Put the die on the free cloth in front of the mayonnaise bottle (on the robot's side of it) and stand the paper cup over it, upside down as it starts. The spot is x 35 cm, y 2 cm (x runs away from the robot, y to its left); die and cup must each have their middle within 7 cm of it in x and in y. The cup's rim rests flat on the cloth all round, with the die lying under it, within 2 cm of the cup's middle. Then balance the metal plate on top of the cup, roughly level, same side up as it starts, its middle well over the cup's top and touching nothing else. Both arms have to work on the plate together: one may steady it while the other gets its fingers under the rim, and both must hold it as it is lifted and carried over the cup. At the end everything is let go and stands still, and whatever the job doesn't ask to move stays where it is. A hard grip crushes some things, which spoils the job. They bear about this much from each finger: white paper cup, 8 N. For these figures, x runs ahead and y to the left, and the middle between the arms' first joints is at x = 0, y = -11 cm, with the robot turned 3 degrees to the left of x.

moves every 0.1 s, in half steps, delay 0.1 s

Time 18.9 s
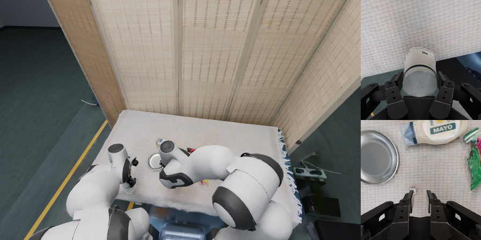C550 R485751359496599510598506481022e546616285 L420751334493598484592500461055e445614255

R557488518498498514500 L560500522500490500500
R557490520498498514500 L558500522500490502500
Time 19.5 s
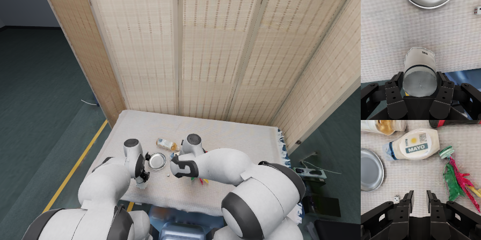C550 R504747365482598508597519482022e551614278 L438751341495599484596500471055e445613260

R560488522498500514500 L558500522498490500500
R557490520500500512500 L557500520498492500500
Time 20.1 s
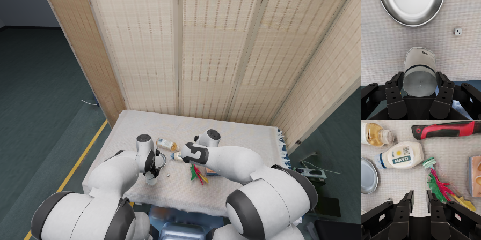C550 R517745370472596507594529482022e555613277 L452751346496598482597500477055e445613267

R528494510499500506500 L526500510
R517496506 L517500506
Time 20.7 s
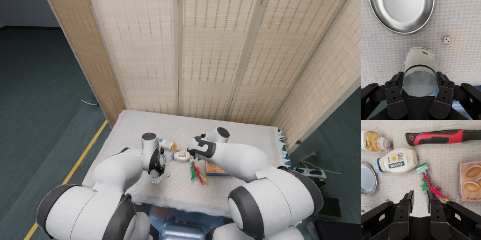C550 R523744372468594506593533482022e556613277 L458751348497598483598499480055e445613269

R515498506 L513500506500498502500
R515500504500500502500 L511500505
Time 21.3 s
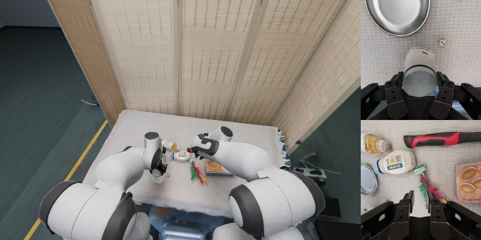C550 R526744373466594506592534482022e556613277 L460751349497598482598500481055e445613271

hold
hold
hold
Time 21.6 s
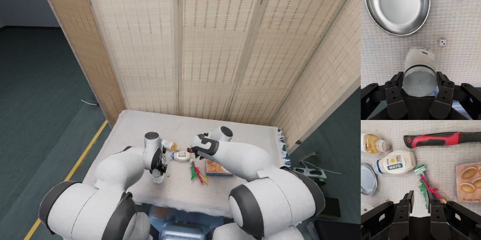C550 R526744373466594506592534482022e556613277 L460751349497598482598500481055e445613271

hold
hold
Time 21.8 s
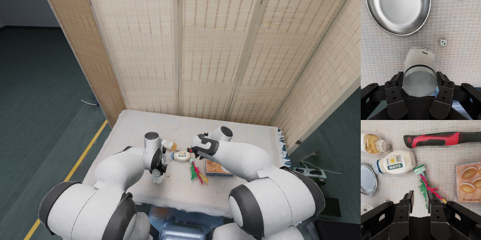C550 R526744373466594506592534482022e556613277 L460751349497598483598500481055e445613270

hold
L520502509
L541502516
L560504526
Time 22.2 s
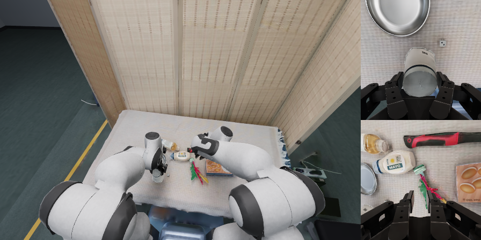C550 R526744373466594506592534482022e556613277 L463751350496599483598501481055e445613272

L563504527
L537504517
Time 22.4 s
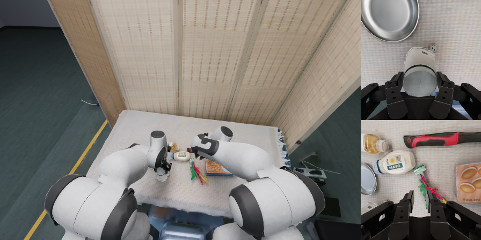C550 R526744373466594506592534482022e556613277 L469751353496598483598500481055e445613276

L526514512
L523522509
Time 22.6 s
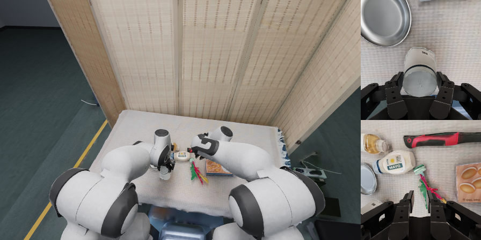C550 R526744373466594506592534482022e556613277 L471751354496598483598500481055e445613279

L532528514
L520526509
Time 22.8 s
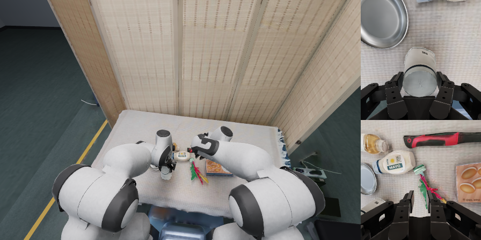C550 R526744373466594506592534482022e556613277 L475755355496598483598500481055e445614283

L503522504
L498520500
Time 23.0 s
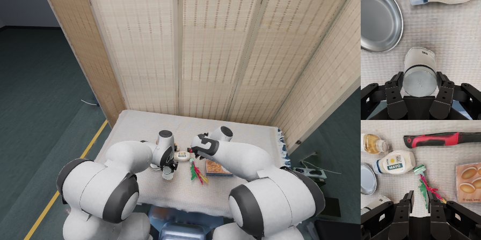C550 R526744373466594506592534482022e556613277 L475756355496598483598500481055e444614286

L500518502
L502514502
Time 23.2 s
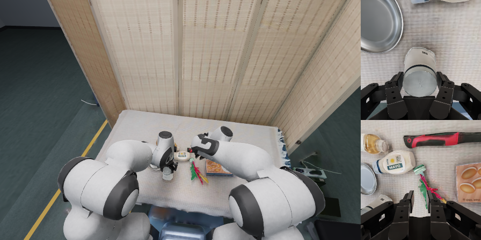C550 R526744373466594506592534482022e556613277 L475758355496598483598500481055e444615288

L500514502
L500514502
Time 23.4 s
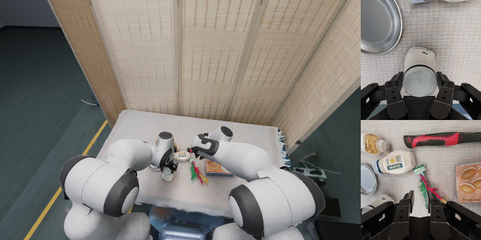C550 R526744373466594506592534482022e556613277 L475759355496598483598500481055e444615289

L500516502
L500510502
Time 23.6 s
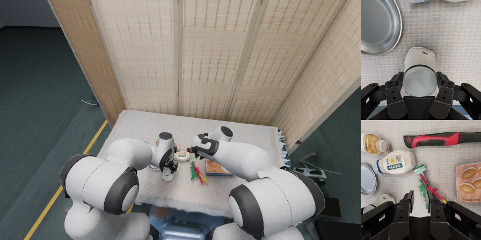C550 R526744373466594506592534482022e556613277 L475761355496598483598500481055e443615291

L500504502
hold
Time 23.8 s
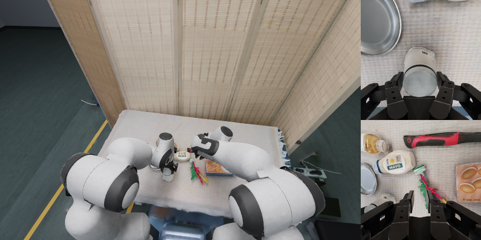C550 R526744373466594506592534482022e556613277 L475761355496598483598500481055e443615291

hold
L500502500500500500515
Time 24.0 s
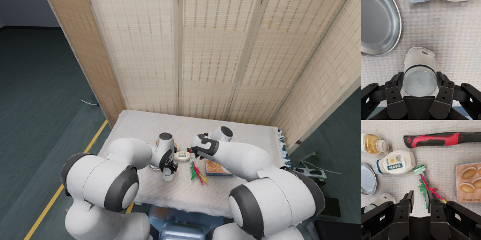C550 R526744373466594506592534482022e556613277 L475761356496598483598500481055e443615291

L500502500500500500515
L502502500500500500512
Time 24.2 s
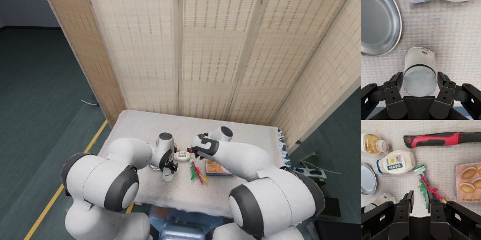C550 R526744373466594506592534482022e556613277 L475761356496598483598500481066e443615291

hold
hold
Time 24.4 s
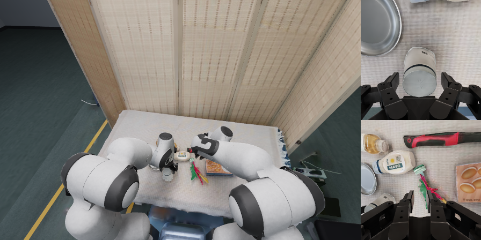C550 R526744373466594506592534482022e556613277 L476761355496598483598500481070e443616292

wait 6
L500476500
L500452500
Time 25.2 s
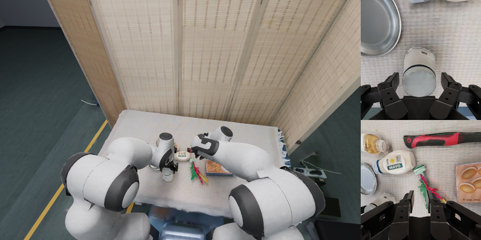C550 R526744373466594506592534482022e556613277 L476761356496598483598500481070e443615290

R480502503 L492428503500500498500
R460502504 L487424506
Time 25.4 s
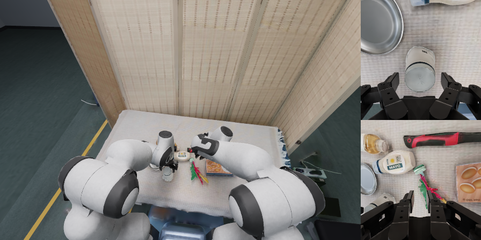C550 R525744373466594506592534482022e556613278 L475753356496599483598500481070e444614284

R462502505 L486452504
R457504508 L472480518501498492500
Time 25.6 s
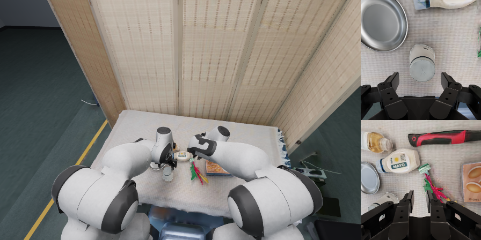C550 R521743373466594506592534482022e556613278 L474748357497599483598500481070e445613280

R449504509 L460500528502498488500
R425504511 L441502541504500485500
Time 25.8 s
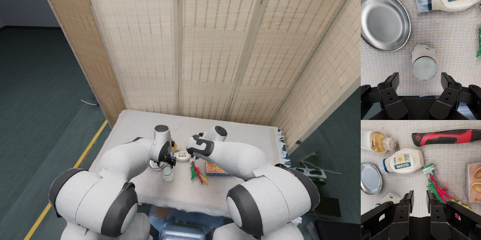C550 R515744374466594506592534482022e554614280 L469747360501599485598496482070e444613279

R424506509 L447500538502500486500
R435504509 L455498539502500486460
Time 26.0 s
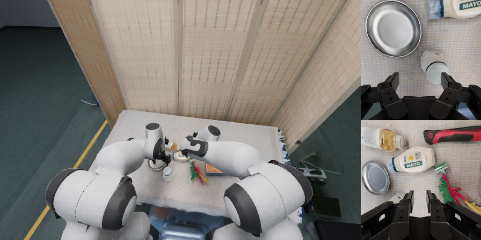C550 R509744374466594506592534482022e553614281 L465747364505599485598493482070e443613280

R437504511 L451500539502500488460
R433504510 L451500539504498487460
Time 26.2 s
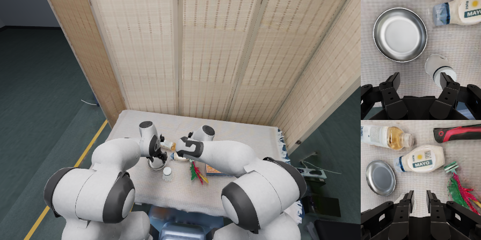C550 R500744375466594506592534482022e551615284 L458747369510599486598487482058e441613283

R431506510 L453500539504498485464
R433504510 L451502539504500485473
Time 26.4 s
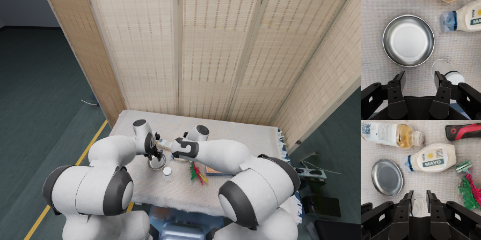C550 R493744375466594506592534482022e549616286 L453747373515598488597483483040e439614286

R433504512 L451506539504500485482
R433506510 L457518537504500485491
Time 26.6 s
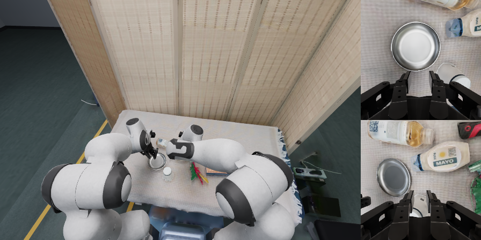C550 R486744376466594506592534482022e548617289 L447748377520597490596479483022e436615289

R431508510 L460528534504500485500
R437522509 L468544529504500485500
